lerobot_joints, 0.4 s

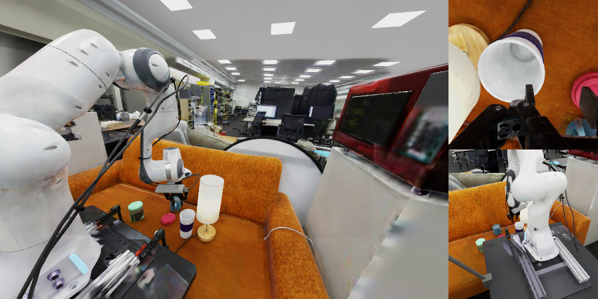R joints 1 44 -5 -135 -40 181 16, 439 4 232, 2 -8 -100, -35 94 -8, 48. Camera -58 -446 821, 88 34 -34, 39 -92 9
{"j1.pos": 1.3, "j2.pos": 44.3, "j3.pos": -4.6, "j4.pos": -135.4, "j5.pos": -40.1, "j6.pos": 180.9, "j7.pos": 16.3, "grip.pos": 54}

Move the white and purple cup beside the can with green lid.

{"j1.pos": 3.0, "j2.pos": 47.7, "j3.pos": -6.4, "j4.pos": -133.2, "j5.pos": -39.9, "j6.pos": 183.1, "j7.pos": 17.2, "grip.pos": 55}
